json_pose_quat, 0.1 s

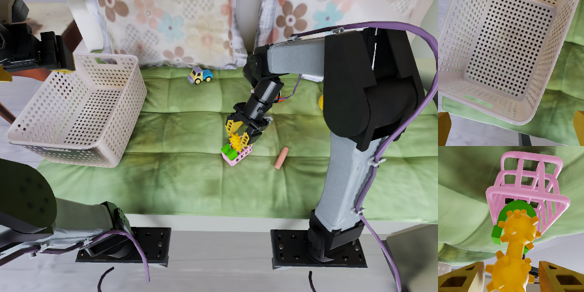R 278 -45 72, -31 41 -86, -73 -68 -7, 37. L 247 348 319, 45 14 -88, 27 -96 -2, 93. Camera -83 1 570, 55 1 -83, 2 -100 0
{"right": {"position": [0.278, -0.045, 0.072], "rotation": [0.134, -0.887, 0.377, 0.229], "gripper": 0.037}, "left": {"position": [0.247, 0.348, 0.319], "rotation": [0.042, -0.961, -0.130, -0.240], "gripper": 0.093}}

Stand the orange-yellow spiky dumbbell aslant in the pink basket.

{"right": {"position": [0.282, -0.049, 0.061], "rotation": [0.137, -0.888, 0.377, 0.223], "gripper": 0.000}}
